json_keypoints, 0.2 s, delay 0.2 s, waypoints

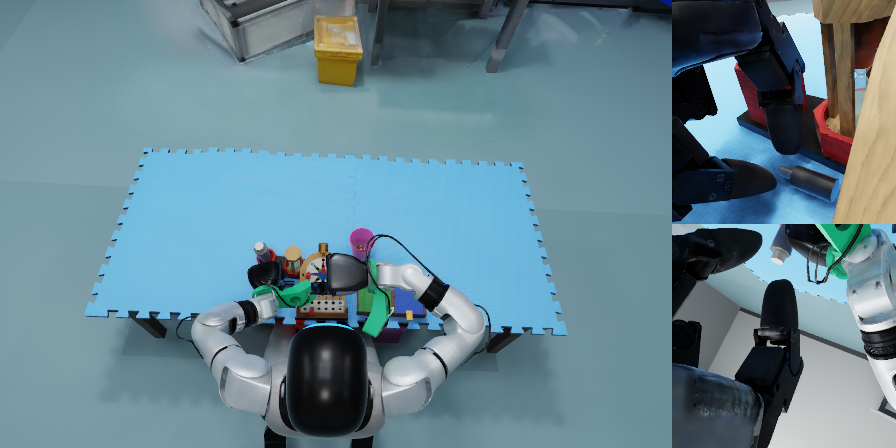R 232 2 239, 34 38 -86, -36 90 26, 20, tips 7 72 125, 4 102 118, -42 46 51. L 335 139 20, 17 -18 -97, -98 -1 -17, 15, tips -4 -78 126, -5 -100 122, -46 -48 60. Camera -132 -2 1105, 52 -1 -85, 1 -100 2
{"right": {"points": [191.3, -43.6, 342.7, 238.8, -15.5, 234.4, 224.5, 20.0, 244.5], "thumb": [6.8, 72.5, 124.7], "index": [3.6, 101.7, 117.9], "middle": [-42.2, 46.0, 50.9]}, "left": {"points": [314.0, 160.3, 136.4, 317.5, 138.7, 17.2, 351.7, 138.9, 23.2], "thumb": [-3.8, -78.4, 126.0], "index": [-4.9, -100.2, 121.7], "middle": [-46.2, -48.0, 60.0]}}

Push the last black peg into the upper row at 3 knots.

{"right": {"points": [191.1, -43.9, 343.2, 239.9, -17.9, 234.3, 223.2, 23.0, 246.1], "thumb": [7.0, 73.3, 124.4], "index": [3.8, 100.8, 117.7]}, "left": {"points": [313.7, 160.8, 128.3, 319.0, 138.7, 9.4, 350.2, 138.8, 15.0], "thumb": [-3.8, -78.2, 126.0], "index": [-4.8, -99.9, 121.6]}}
